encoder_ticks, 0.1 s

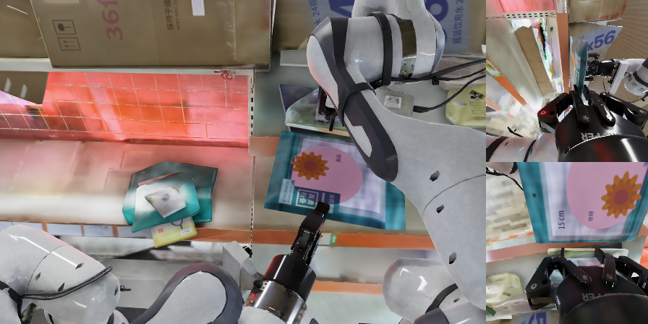R joints -11 -46 28 -132 19 92 16, 302 -176 416, 3 0 -100, 15 99 0, 74. L joints -25 -79 -73 -157 28 157 -10, 109 -110 406, 92 -39 0, 0 -1 100, 19. Camera -336 -5 1086, 63 4 -78, 7 -100 0
1919,1519,2370,541,2264,3089,2229,74,1763,1151,1223,258,2363,3829,1933,19

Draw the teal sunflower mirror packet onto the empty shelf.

1919,1519,2370,541,2264,3089,2229,74,1640,1148,1229,228,2341,3708,1951,0
